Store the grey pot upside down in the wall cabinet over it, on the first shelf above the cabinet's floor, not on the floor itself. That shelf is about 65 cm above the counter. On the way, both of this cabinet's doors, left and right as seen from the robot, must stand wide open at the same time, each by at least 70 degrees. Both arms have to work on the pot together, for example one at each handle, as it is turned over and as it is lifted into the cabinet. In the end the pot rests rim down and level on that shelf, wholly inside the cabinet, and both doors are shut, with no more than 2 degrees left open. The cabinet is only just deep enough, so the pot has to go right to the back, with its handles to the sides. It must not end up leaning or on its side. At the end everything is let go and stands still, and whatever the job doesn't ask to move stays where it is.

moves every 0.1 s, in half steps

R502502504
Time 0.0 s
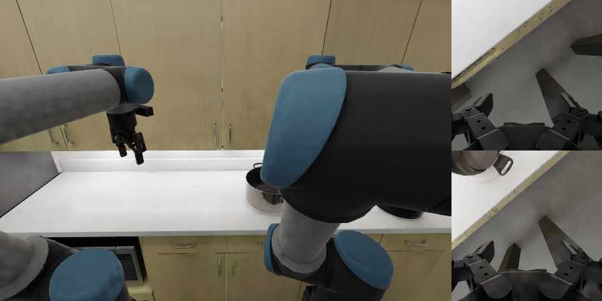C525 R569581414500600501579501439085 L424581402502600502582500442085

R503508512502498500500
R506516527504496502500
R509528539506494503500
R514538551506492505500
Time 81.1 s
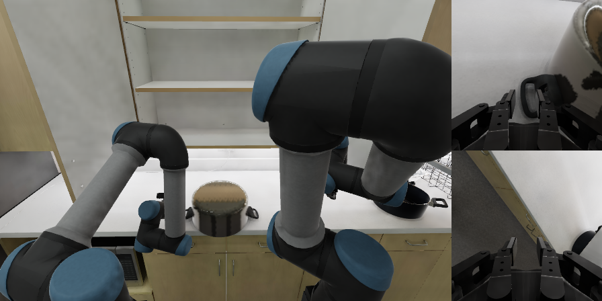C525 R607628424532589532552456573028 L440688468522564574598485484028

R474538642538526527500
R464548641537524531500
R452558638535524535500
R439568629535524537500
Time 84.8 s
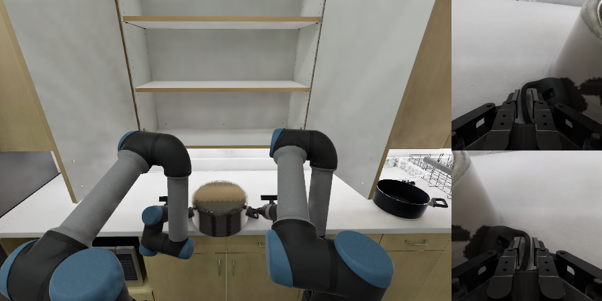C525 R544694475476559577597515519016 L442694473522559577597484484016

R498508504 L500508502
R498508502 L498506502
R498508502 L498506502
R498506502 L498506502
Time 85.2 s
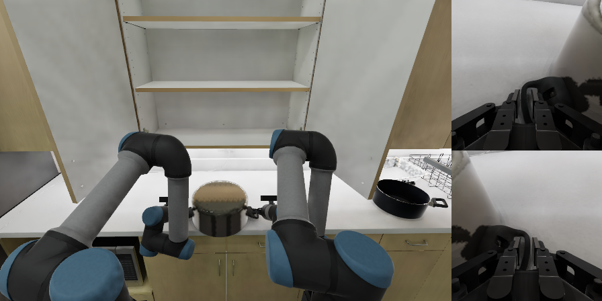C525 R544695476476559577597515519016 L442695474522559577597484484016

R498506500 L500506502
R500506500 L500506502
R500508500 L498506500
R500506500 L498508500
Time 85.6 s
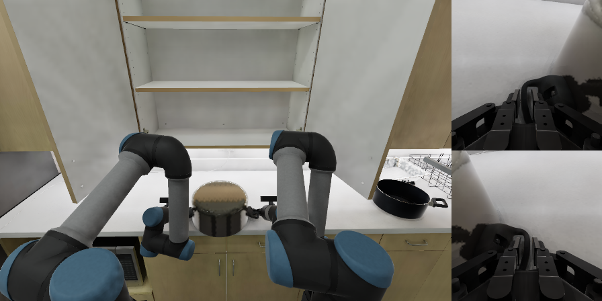C525 R544696476476559577597515519016 L442696474522559577597484484016

R498506500 L498506500
R498506500 L498506500
R498506500 L498506500
R500506500 L498506500
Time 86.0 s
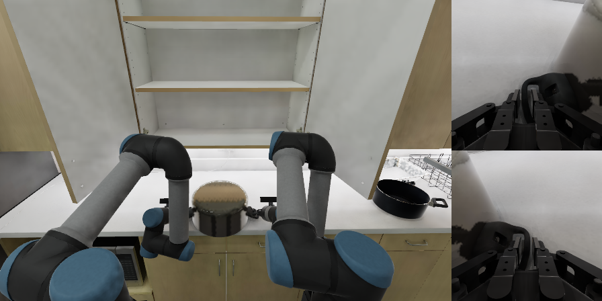C525 R544697475476559577597515519016 L442697474522559577597484484016

R500504500
hold
hold
hold
hold
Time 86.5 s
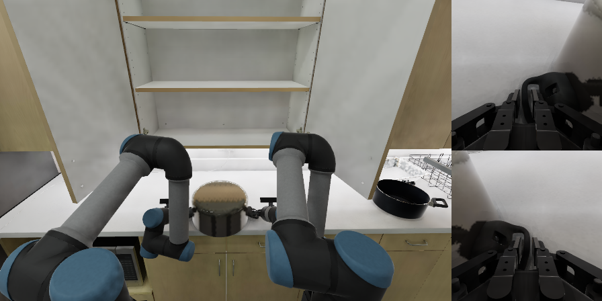C525 R544697475476559577597515519016 L442697474522559577597484484016

R500500500500500500484 L500500502500498500484
R498500500500500500484 L500500502500498500484
R498500500500500500486 L502500500500500500486
R500502502500500500489 L500500498500500500489
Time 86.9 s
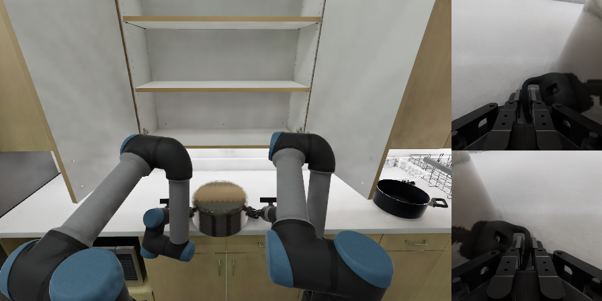C525 R544697476476559577597515519011 L442697474522559577598484484011

R500502500500500500489 L500500500500500500489
R500502500498500500489 L500500500500500500489
hold
R500502498498500502514 L500500498500500500514
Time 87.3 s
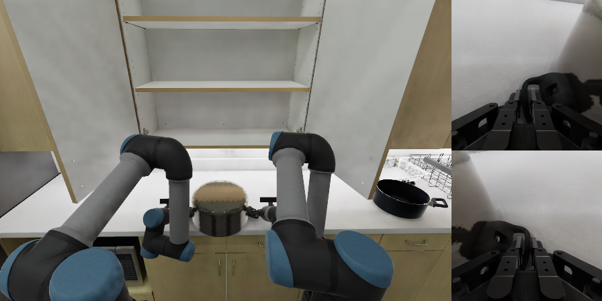C525 R544697476475559577597515519011 L442697474522559578598484484011

R502502498
hold
R500504500500500500494 L502502500500500500494
R500500500500500500489 L500500500500500500489
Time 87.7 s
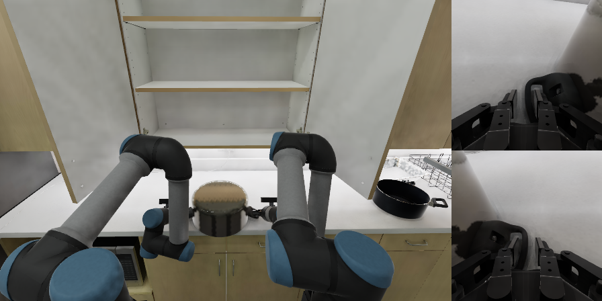C525 R544698476476559577597515519019 L441698474521559578598485485019

R500500500500500500490 L500500500500500500490
R502496500 L496500500
R506488503 L482492500
R504488502 L492492499
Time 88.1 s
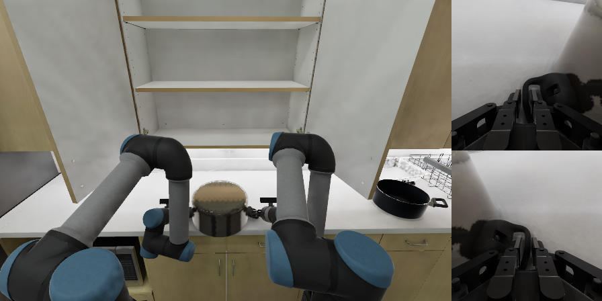C525 R544697476475560576597516519014 L441697474522559578598484485014

R508488503 L486484501
R504496502 L490488501
R504496502 L490490501
R504496502 L494496499
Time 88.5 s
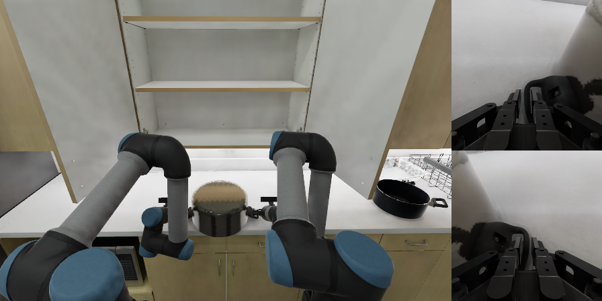C525 R544697476475560576597516519014 L440696474522559577598484485014

R504496502 L496496500
R504496502 L496498502
R502498502 L498500502
L502502502
L504502502
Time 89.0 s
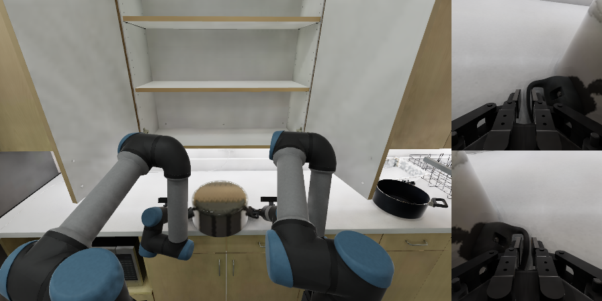C525 R544697476476560577597515519014 L440696474521559578598485485014

R500500502 L504504500
R498502502 L504506500
L506508499
R498504500 L506508499
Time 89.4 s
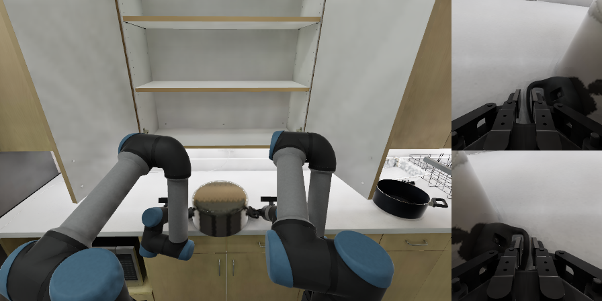C525 R544697476476559577597515519014 L440696474521559578598485485014

R498506498 L506510499
R496508498 L504512498
R496506498 L504512498
R496504498 L504512496
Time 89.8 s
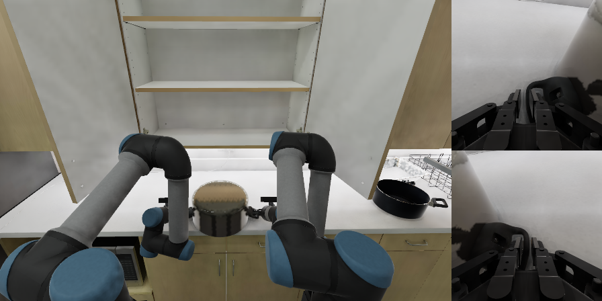C525 R544697476476559577597515519014 L440696475521558578598485485014

R498504498 L505512494
R498504498 L505512494
R496504498 L502512496
L503512494
L503512494
L503512494
L503512494
L503512494
L503512494
L503512494
L503512494
R500500500 L502508496
R502498500 L500504496
L500502496
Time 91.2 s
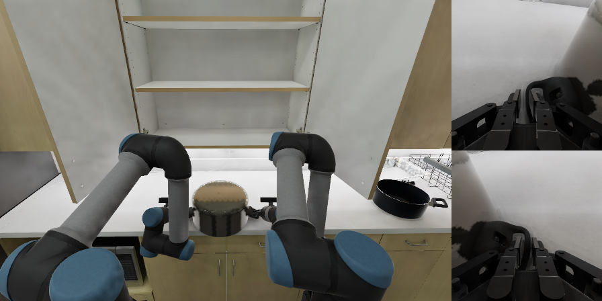C525 R544697476476559577597515519014 L440696475521559578598485485014

L500500496
R502498502 L500498498
R502498502
R504496502 L500496500
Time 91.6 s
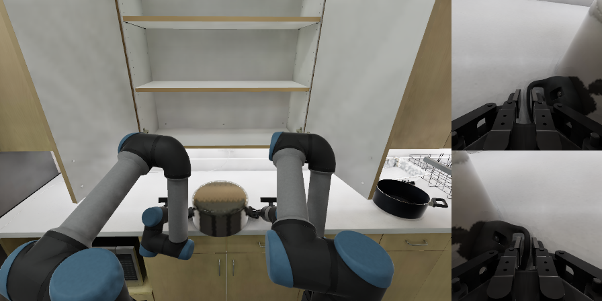C525 R544697476476560577597515519014 L440696474521559578598485485014

R504496502 L500494502
R502496502 L500492502
L500492502
R502498502 L502492500
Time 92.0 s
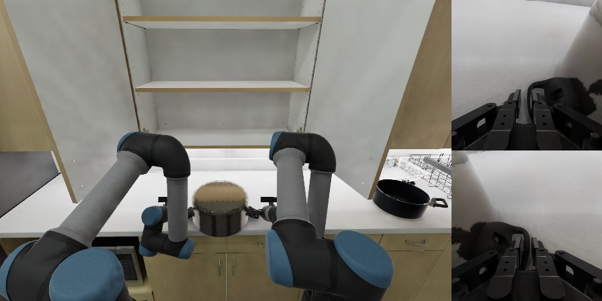C525 R544697476476559577597515519014 L440695474521559578598485485014

L504494500
L506494501
L508496501
L508496499
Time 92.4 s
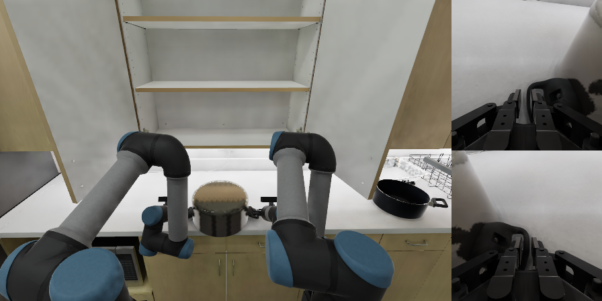C525 R544697476476560577597515519014 L440695474521560578598485485014

L510496499
L508496499
L506496501
L504496500
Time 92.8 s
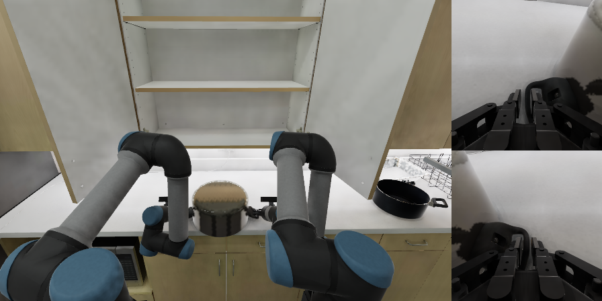C525 R544697476476559577597515519014 L441695474521560578598485485014

L504496500
L504496500
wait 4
L504502500
L506502501
L508504501500502500500
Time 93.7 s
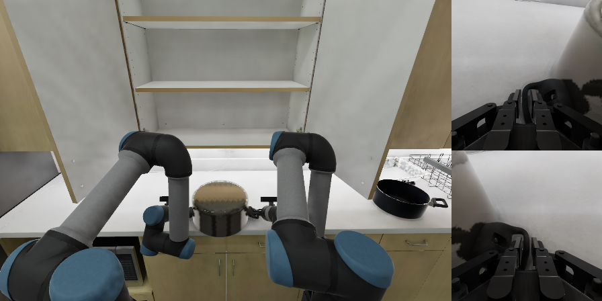C525 R544697476476559577597515519014 L442694474521559578598485485014

L504506500
L502508500
R498500500 L500510500
L498512500
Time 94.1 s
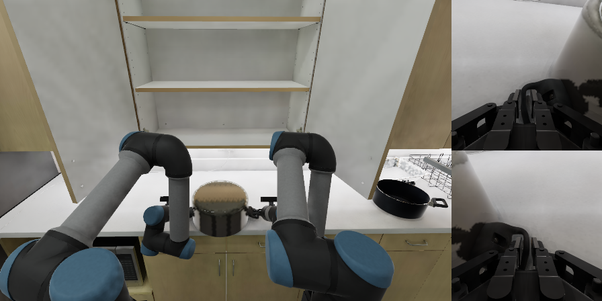C525 R545697476476560577597515519014 L442694475522559578598485484014

R498502500 L498512500
L498512498
L498512498
R498504498 L498514498
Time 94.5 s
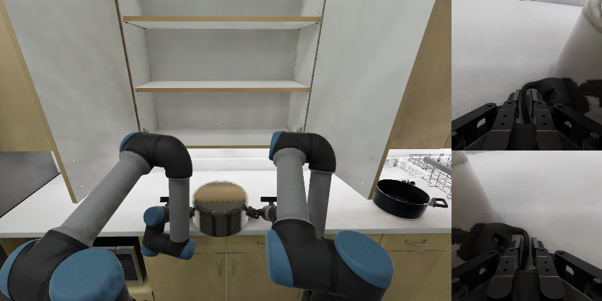C525 R545697476476559577597515519014 L442695475522559578598485484014

R498504498 L498512500
R498504498 L498512500
R498504498 L498512498
R498504498 L498514498
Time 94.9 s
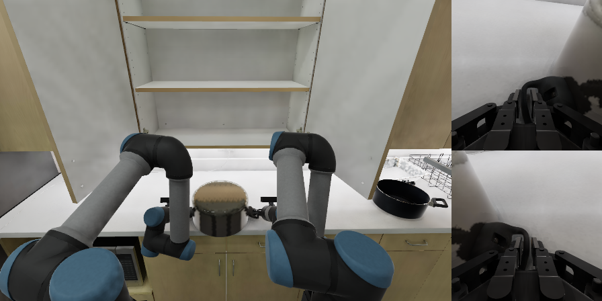C525 R544697476476559577597515519014 L442696475522559578598485484014

R498504498 L498514498
R498504498 L498512500
R498504500 L498510498
L498508498
L498508498
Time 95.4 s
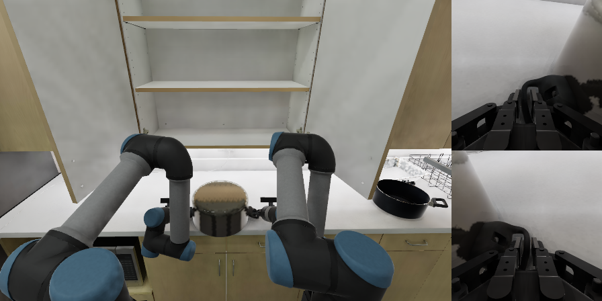C525 R544698476476559577597515519014 L442697475522559578598485484014

L498508498
L498506500
L498504500
hold
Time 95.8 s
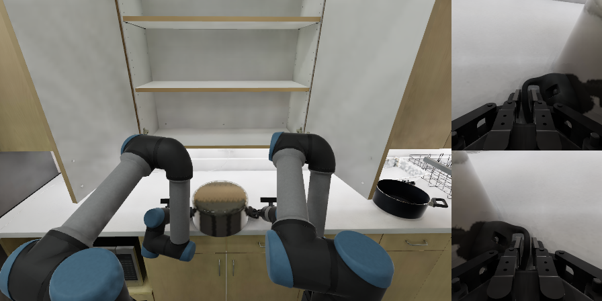C525 R544698476476559577597515519014 L442698474522559578598485484014

hold
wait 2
R500500500500500500486 L500500500500500500486
R500500500500500500486 L500500500500500500486
R500500500500500500487 L500500500500500500487
